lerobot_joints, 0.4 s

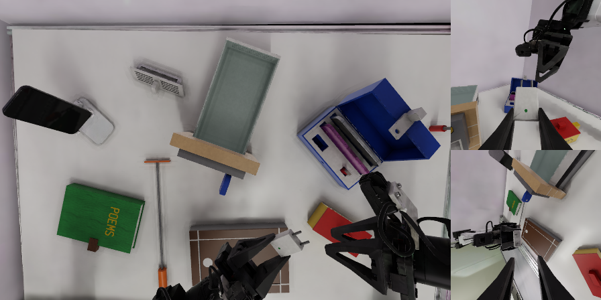R joints 16 119 120 -80 -51 4, 371 -152 258, -11 78 -62, 26 -58 -77, 36. L joints -56 122 63 67 -8 -7, 339 -69 214, 66 -74 14, -75 -64 13, 34. Camera 537 8 599, -8 2 -100, 0 -100 -2
{"right_j1.pos": 16.5, "right_j2.pos": 118.7, "right_j3.pos": 120.0, "right_j4.pos": -80.0, "right_j5.pos": -50.6, "right_j6.pos": 4.1, "right_grip.pos": 38, "left_j1.pos": -56.2, "left_j2.pos": 121.9, "left_j3.pos": 63.3, "left_j4.pos": 66.8, "left_j5.pos": -8.4, "left_j6.pos": -6.8, "left_grip.pos": 36}

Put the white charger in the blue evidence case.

{"right_j1.pos": 17.0, "right_j2.pos": 117.5, "right_j3.pos": 120.6, "right_j4.pos": -79.6, "right_j5.pos": -52.2, "right_j6.pos": 4.7, "right_grip.pos": 38, "left_j1.pos": -56.2, "left_j2.pos": 122.2, "left_j3.pos": 63.9, "left_j4.pos": 67.3, "left_j5.pos": -7.8, "left_j6.pos": -6.5, "left_grip.pos": 25}
